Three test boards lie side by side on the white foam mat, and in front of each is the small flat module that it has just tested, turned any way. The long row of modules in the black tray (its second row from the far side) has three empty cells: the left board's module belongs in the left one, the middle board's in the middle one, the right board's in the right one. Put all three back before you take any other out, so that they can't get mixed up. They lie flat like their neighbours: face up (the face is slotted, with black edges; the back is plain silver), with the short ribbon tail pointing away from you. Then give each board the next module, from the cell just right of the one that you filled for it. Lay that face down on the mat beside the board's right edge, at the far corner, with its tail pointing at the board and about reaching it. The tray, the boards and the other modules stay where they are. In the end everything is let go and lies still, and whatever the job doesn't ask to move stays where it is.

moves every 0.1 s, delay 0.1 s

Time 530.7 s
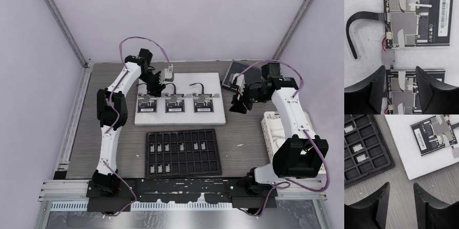C560 R558688371428565525533501594032 L481719409562579502503500400044

L469441466508487489500
L468438461508486487500
L470439459507487486500
L471445456506487486500
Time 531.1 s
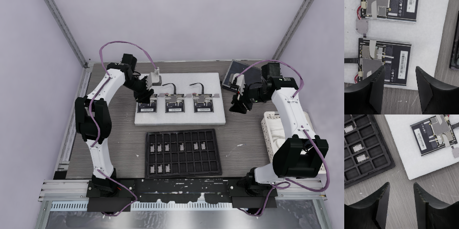C560 R558688371428565525533501594032 L468707393564577510516499401044

L471450452504488486500
L475456454503489487500
L478460457501491488500
L487469467501494489500
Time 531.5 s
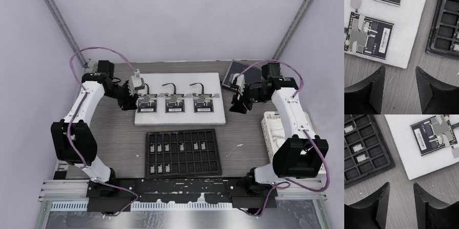C560 R558688371428565525533501594032 L454693377567570523532501405044

L494477474499496490500
L501486484500499492500
L505489492501501494500
L507491497502502495500
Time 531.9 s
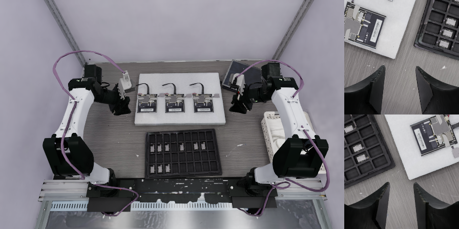C560 R558688371428565525533501594032 L451690370569568524536497407044

L507490500503502495500
L506490501504502495500
L506490502505502496500
L505491502504501496500
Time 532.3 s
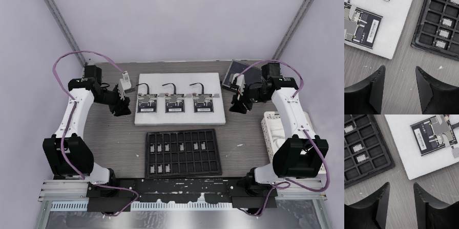C560 R558688371428565525533501594032 L452690370570567523536495407044

L503492502504501498500
L502494503503500498500
L501497503
L500499504
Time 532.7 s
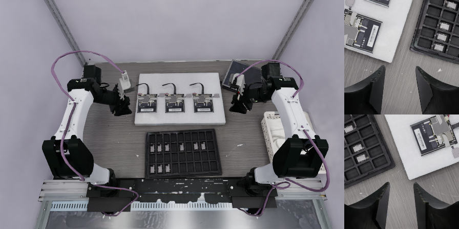C560 R558688371428565525533501594032 L453688369572565524535496406044

L499500503
L499501502
hold
hold
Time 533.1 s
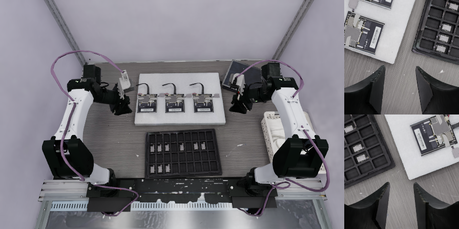C560 R558688371428565525533501594032 L453687370573564525535497406044

hold
hold
hold
hold
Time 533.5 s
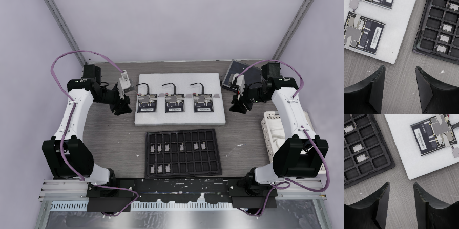C560 R558688371428565525533501594032 L453687370573564525535498406044

hold
hold
hold
hold
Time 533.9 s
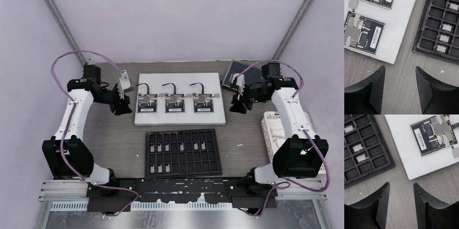C560 R558688371428565525533501594032 L453687370573564525535498406044

hold
hold
hold
hold
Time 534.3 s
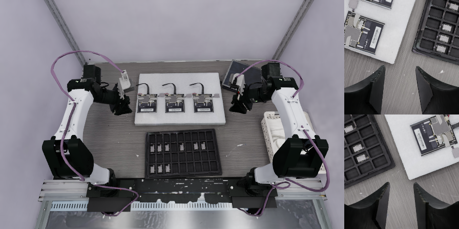C560 R558688371428565525533501594032 L453687370573564525535497406044

done
